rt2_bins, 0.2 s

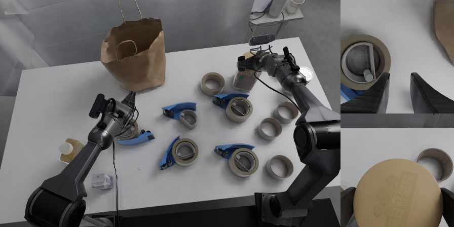R 525 -330 154, 64 -3 -76, -4 -100 0, 92. L 372 178 153, 44 11 -89, 79 -52 33, 21. Camera 15 14 871, 42 1 -91, -11 -99 -6

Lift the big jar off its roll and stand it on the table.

0 128 128 128 128 128 128 68 128 128 128 128 128 128 206
